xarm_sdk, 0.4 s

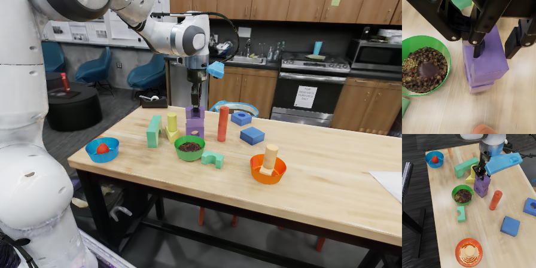R 606 -41 147, 0 0 -100, 93 37 0, 35. Camera -124 -427 505, 77 39 -50, 45 -89 2
arm.set_servo_cartesian([606.0, -41.0, 146.9, 179.9, 0.1, 111.5])
arm.set_gripper_position(337)

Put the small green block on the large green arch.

arm.set_servo_cartesian([606.3, -40.5, 155.9, 180.2, 0.1, 111.3])
arm.set_gripper_position(335)
